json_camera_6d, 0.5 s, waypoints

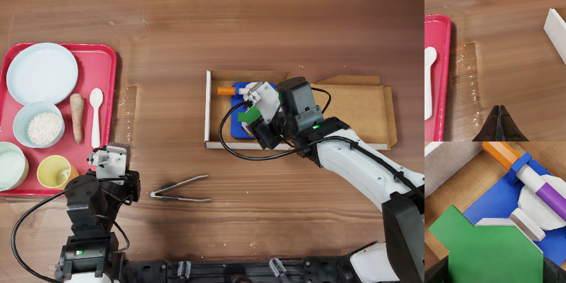R 113 -52 878, -38 -17 91, 73 -66 18, 63. L -183 34 805, 16 -67 72, 98 17 -6, 0. Camera 905, -1 -29 -96
{"right": {"position": [0.113, -0.052, 0.878], "rotation": [-0.565, -0.732, -0.381, 0.730, -0.659, 0.183], "gripper": 0.063}, "left": {"position": [-0.183, 0.034, 0.805], "rotation": [0.082, -0.719, -0.690, 0.984, 0.170, -0.061], "gripper": 0.000}}

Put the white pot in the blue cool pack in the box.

{"right": {"position": [0.112, -0.052, 0.887], "rotation": [-0.564, -0.744, -0.358, 0.736, -0.650, 0.191], "gripper": 0.051}, "left": {"position": [-0.183, 0.034, 0.805], "rotation": [0.082, -0.719, -0.691, 0.983, 0.171, -0.061], "gripper": 0.000}}
